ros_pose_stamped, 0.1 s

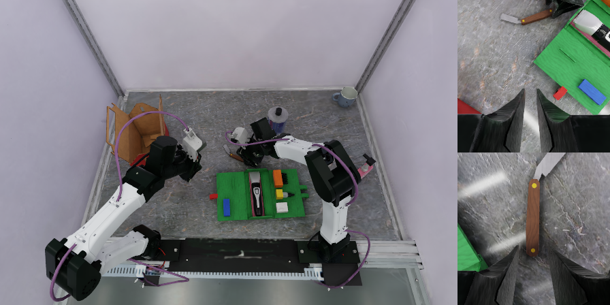R 355 -38 23, 25 57 -79, 91 -41 -1, 35. L 248 135 178, 57 -57 -59, -70 -71 0, 13. Camera -153 -5 970, 50 4 -87, 2 -100 -4
right_pose: {position: {x: 0.3546, y: -0.0379, z: 0.0232}, orientation: {x: -0.796, y: -0.510, z: -0.271, w: 0.182}}
right_gripper: {position: 0.0346}
left_pose: {position: {x: 0.2485, y: 0.1347, z: 0.1783}, orientation: {x: 0.824, y: -0.340, z: 0.419, w: 0.172}}
left_gripper: {position: 0.0127}

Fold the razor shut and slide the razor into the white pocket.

right_pose: {position: {x: 0.3546, y: -0.0379, z: 0.0230}, orientation: {x: -0.794, y: -0.513, z: -0.272, w: 0.180}}
right_gripper: {position: 0.0330}
left_pose: {position: {x: 0.2485, y: 0.1348, z: 0.1782}, orientation: {x: 0.825, y: -0.340, z: 0.418, w: 0.171}}
left_gripper: {position: 0.0117}
